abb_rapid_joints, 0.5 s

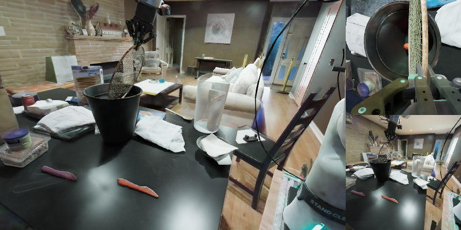R joints 1 12 -2 -87 1 124 -112, 733 -15 484, 42 0 -91, -84 -36 -39, 8. Camera 159 505 522, 52 -74 -41, -80 -59 6
MoveAbsJ [0.8,11.7,-2.4,-87.1,1.0,124.1,-112.2], vmax, fine, tool0;
g_MoveTo 8.3;

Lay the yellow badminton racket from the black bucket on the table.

MoveAbsJ [1.7,8.7,-2.3,-78.8,-1.3,113.6,-106.5], vmax, fine, tool0;
g_MoveTo 0.2;
